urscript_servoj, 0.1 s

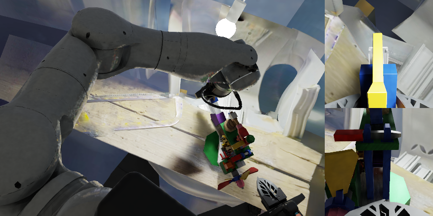R joints -78 -26 18 -84 42 -36 17, 298 -171 130, 46 80 -37, 87 -50 0, 0. L joints 25 -66 3 -75 -159 -28 74, 441 94 154, 8 12 -99, 87 -49 1, 25. Camera 78 26 972, 27 19 -94, 59 -81 0
servoj([-1.3653, -0.4563, 0.3199, -1.4737, 0.7326, -0.6270, 0.2954]) # right
rq_move(255) # right
servoj([0.4310, -1.1546, 0.0566, -1.3118, -2.7728, -0.4899, 1.2920]) # left
rq_move(175) # left

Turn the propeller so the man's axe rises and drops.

servoj([-1.3472, -0.4911, 0.3235, -1.4539, 0.7302, -0.6030, 0.2986]) # right
rq_move(255) # left
